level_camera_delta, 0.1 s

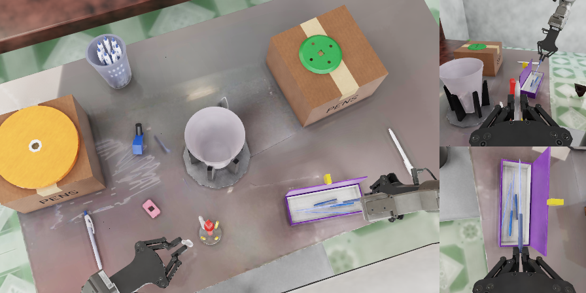R 300 951 172, -44 89 15, -21 -26 94, 4. L -69 856 70, 83 2 56, 56 1 -83, 9. Camera 1045, 0 96 28, 100 0 0

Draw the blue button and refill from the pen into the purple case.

R500500500500500500496 L509501507500500499491
